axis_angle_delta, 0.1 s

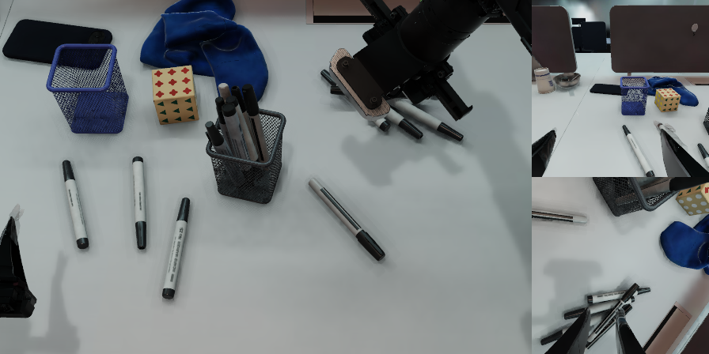R 451 -125 130, 15 36 -92, 73 59 34, 24. L 247 291 159, 100 -3 -1, -3 -100 1, 88. Camera -24 -16 687, 53 3 -85, 1 -100 -2

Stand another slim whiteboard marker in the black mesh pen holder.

right position: 2.2 -2.3 -2.3; rotation: 0.66 0.52 -0.53 20.6; gripper: 2.3
left rotation: 0.62 -0.76 -0.22 0.1
